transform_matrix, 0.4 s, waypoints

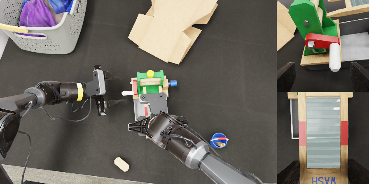R 269 -43 128, 29 4 -96, 16 -99 1, 60. L 381 87 93, 33 -83 -46, -94 -23 -26, 69. Camera 85 -12 854, 36 4 -93, 12 -99 0
right matrix: 0.944 0.160 0.287 0.269 0.156 -0.987 0.040 -0.043 0.290 0.007 -0.957 0.128; gripper: 0.060
left matrix: -0.107 -0.938 0.330 0.381 -0.513 -0.232 -0.826 0.087 0.852 -0.258 -0.457 0.093; gripper: 0.069

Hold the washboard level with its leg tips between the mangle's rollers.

right matrix: 0.942 0.175 0.285 0.279 0.168 -0.984 0.052 -0.037 0.290 -0.001 -0.957 0.127; gripper: 0.048
left matrix: -0.220 -0.896 0.386 0.365 -0.581 -0.198 -0.789 0.096 0.783 -0.398 -0.477 0.103; gripper: 0.045
